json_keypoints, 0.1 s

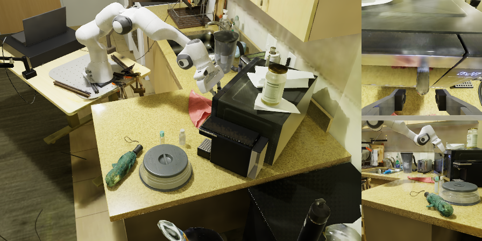R 849 126 249, 54 8 -84, 16 -99 1, 43. Camera 1673 -1083 1240, -51 58 -64, 75 67 0
{"arm": {"points": [784.9, 115.6, 350.4, 844.0, 156.5, 249.3, 854.2, 94.6, 249.7]}}

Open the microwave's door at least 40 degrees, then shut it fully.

{"arm": {"points": [795.7, 115.4, 345.8, 854.1, 155.5, 243.9, 862.4, 92.4, 243.7]}}
